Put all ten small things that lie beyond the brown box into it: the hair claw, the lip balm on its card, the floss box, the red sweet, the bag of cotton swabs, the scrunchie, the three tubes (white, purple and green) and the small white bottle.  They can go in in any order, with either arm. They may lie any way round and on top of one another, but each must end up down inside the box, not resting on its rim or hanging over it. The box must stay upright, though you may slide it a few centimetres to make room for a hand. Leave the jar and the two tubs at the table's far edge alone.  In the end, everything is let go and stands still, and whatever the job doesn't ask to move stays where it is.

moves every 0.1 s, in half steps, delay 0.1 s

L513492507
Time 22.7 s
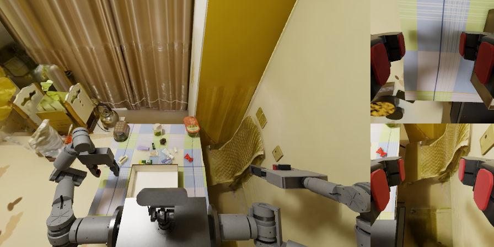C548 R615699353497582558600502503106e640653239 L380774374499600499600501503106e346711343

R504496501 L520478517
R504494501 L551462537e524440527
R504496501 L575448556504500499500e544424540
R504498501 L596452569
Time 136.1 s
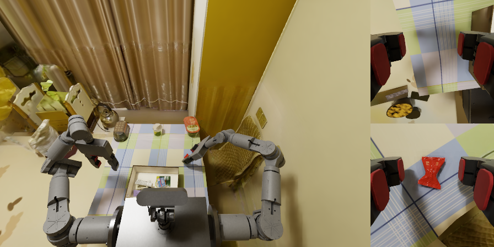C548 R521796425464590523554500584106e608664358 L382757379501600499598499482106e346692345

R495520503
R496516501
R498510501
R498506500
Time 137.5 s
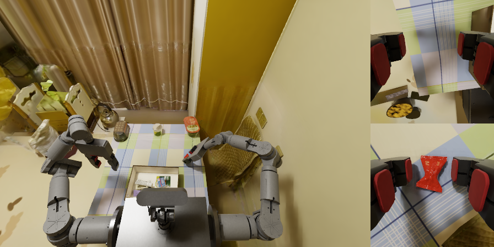C548 R519801426463590524555501583061e607667359 L382757379501600499598499482106e346692345

R500502502500500500492
R500502500500500500492
R498502500500500500492
R498502501500500500492
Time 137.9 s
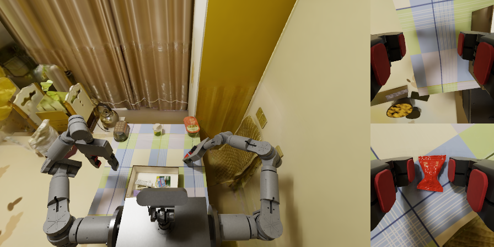C548 R519801426463590524555500583032e606668360 L382757379501600499598499482106e346692345

R498504501500500500492
R498506500500500500492
R500504502500500500493
R500506500500500500492
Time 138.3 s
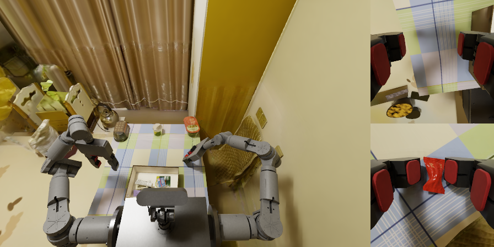C548 R518802426463590524555501583022e606668360 L382757379501600499598499482106e346692345

R498504501500500500495
R500506500
R499504498
hold
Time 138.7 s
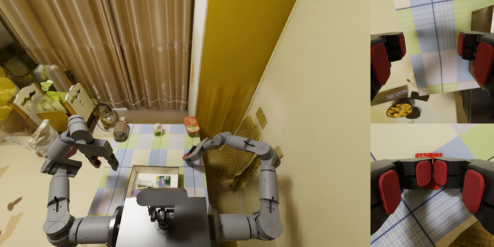C548 R518803427463590524556501583002e605669360 L382757379501600499598499482106e346692345

hold
hold
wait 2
R502482500
R500466500
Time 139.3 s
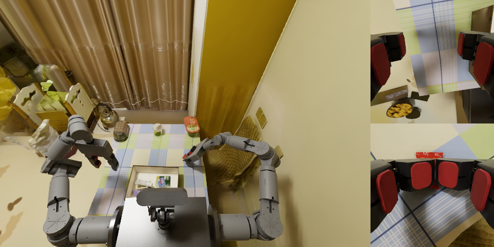C548 R518802426464590524555500584001e605668360 L382757379501600499598499482106e346692345

R500464500
R500468500
R500484500
hold
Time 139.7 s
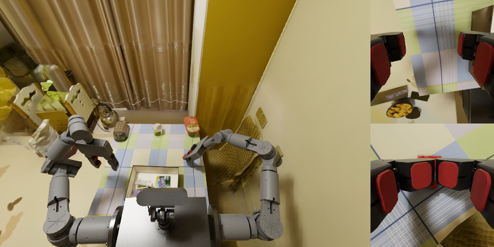C548 R518796427464590524555500584001e606665359 L382757379501600499598499482106e346692345

hold
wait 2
R498498501500494500540
R493498502502490500540
R491498502501484502540
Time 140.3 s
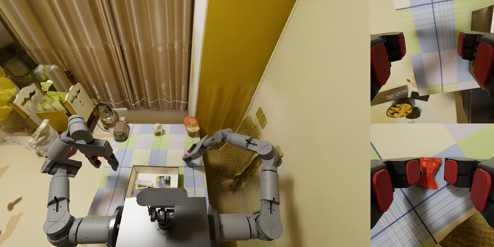C548 R517796426463590523552500585037e606666359 L382757379501600499598499482106e346692345

R489496503501478502540
R489496503501484502540
R494498501501490502527
R498498500500496502511
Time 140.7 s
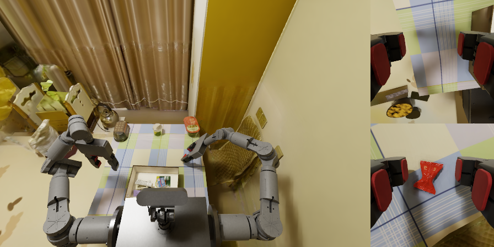C548 R515795427459589520542499591101e608670360 L382757379501600499598499482106e346692345

hold
hold
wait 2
R500510498
R501516496502502500500
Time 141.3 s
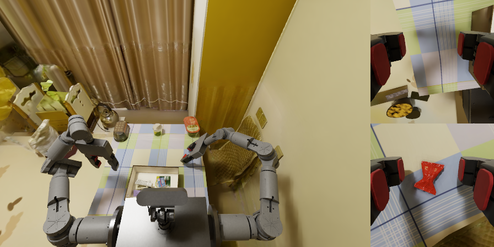C548 R515795427458589519541500591106e609671360 L382757379501600499598499482106e346692345

R501518496502504500500
R500518498
R499516498500502500500
R499514498500504500500
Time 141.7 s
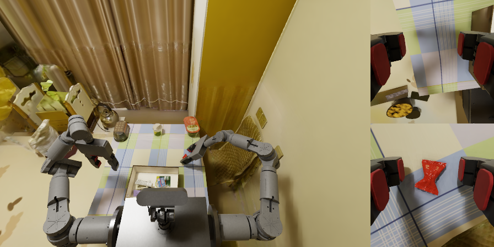C548 R515798426458588520543500590106e609672361 L382757379501600499598499482106e346692345

R500510498
R500508498
R500506498
hold
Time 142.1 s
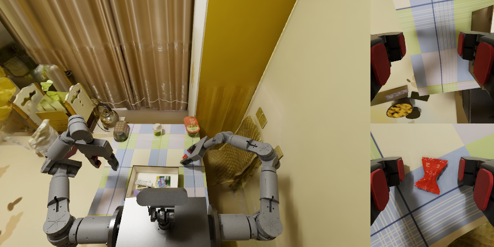C548 R515800426458588521544500590106e609672361 L382757379501600499598499482106e346692345

hold
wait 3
R500500500500500500495
R500500500500500500495
R501500502500500500492
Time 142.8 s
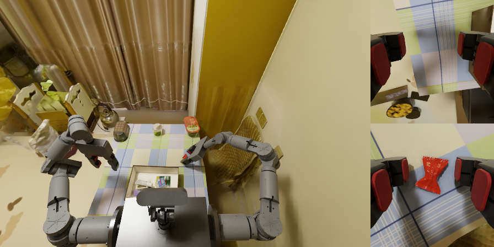C548 R515801426458588521544500590099e609672361 L382757379501600499598499482106e346692345

R501500502500500500492
R500500500500500500492
R500502500500500500492
R500502500500500500492
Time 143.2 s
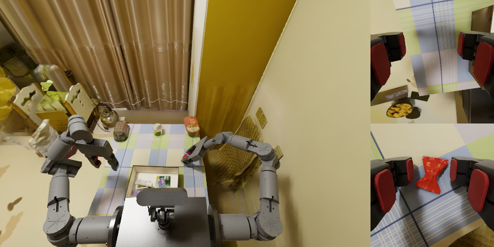C548 R515801426458588521544500590082e609673361 L382757379501600499598499482106e346692345

R500502502500500500492
R498502501500500500492
R498502501500500500492
R498504500500500500492
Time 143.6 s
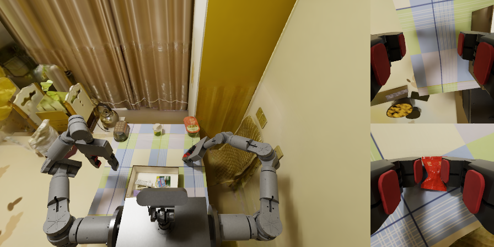C548 R515801426458588521544500590051e609673361 L382757379501600499598499482106e346692345

R500504502500500500492
R498504501500500500492
R498504500500500500492
R498506500500500500493
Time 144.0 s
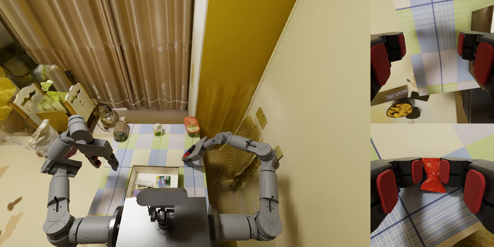C548 R514802427458588521545500590030e609673361 L382757379501600499598499482106e346692345

R500508500500500498492
R500500500500500500495
R500500500500500500495
R500504502
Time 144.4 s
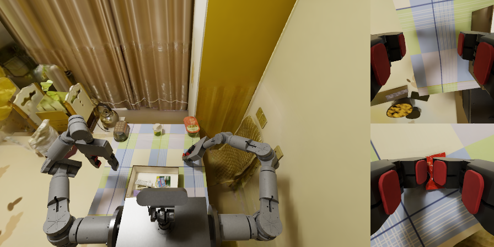C548 R514802427458588522545499589004e608673361 L382757379501600499598499482106e346692345

hold
hold
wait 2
R500484500
R500466500500500500506
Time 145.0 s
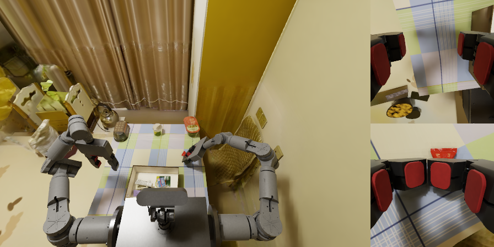C548 R515802427459588521545500589002e608673361 L382757379501600499598499482106e346692345

R502466500
R500470500
R500484500
hold
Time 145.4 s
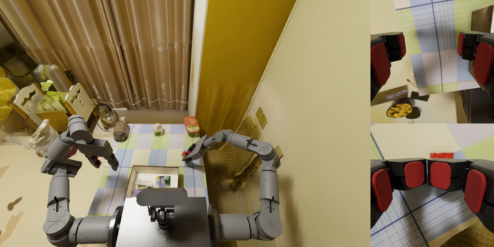C548 R515796427459589522545499590002e609670360 L382757379501600499598499482106e346692345

hold
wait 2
R501496504504498507540
R503490511506498516540
R506484516510496525540
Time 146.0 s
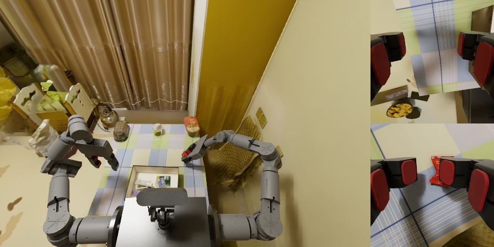C548 R514795427455586522544500590033e613671359 L382757379501600499598499482106e346692345

R510484519515496532540
R513484522512498526540
R512498511506500516528
R503498505504500507513
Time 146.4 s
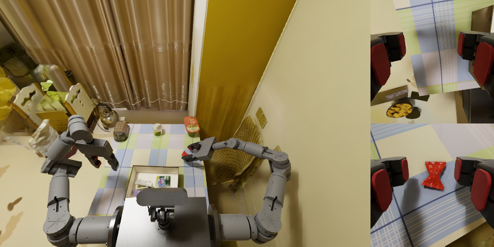C548 R516792430438573528541500591105e631683356 L382757379501600499598499482106e346692345

R500496502e500494500
Re496490501
hold
hold
